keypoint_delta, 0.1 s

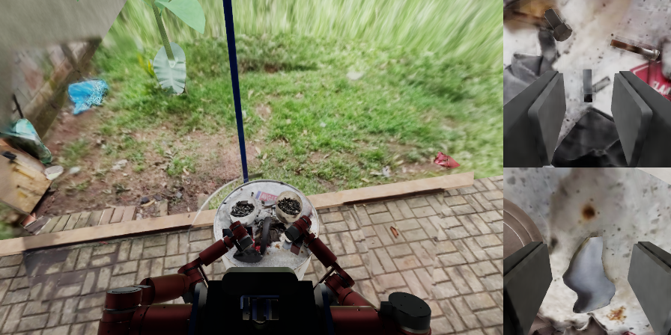R 210 1242 513, 0 100 0, -51 0 -86, 51. L -109 1236 562, -1 97 24, 100 0 7, 30. Camera 1292, -3 75 66, 100 3 0

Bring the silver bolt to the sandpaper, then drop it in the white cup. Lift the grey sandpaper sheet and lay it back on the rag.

R500500500502500504498500496 L500500500496500500504500500
